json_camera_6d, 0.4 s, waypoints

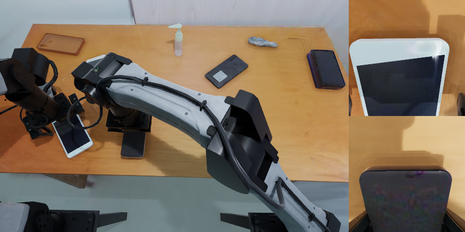R -114 36 555, 0 42 91, 100 2 -1, 63. L -324 21 575, -1 40 92, 82 -52 23, 98. Camera 554, 0 -43 -90
{"right": {"position": [-0.114, 0.036, 0.555], "rotation": [0.024, -0.906, 0.422, 1.000, 0.020, -0.013], "gripper": 0.063}, "left": {"position": [-0.324, 0.021, 0.575], "rotation": [-0.570, -0.755, 0.324, 0.821, -0.521, 0.233], "gripper": 0.098}}

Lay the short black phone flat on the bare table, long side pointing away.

{"right": {"position": [-0.112, 0.046, 0.574], "rotation": [0.015, -0.900, 0.436, 0.999, -0.004, -0.042], "gripper": 0.050}, "left": {"position": [-0.323, 0.034, 0.585], "rotation": [-0.578, -0.726, 0.373, 0.816, -0.515, 0.261], "gripper": 0.098}}
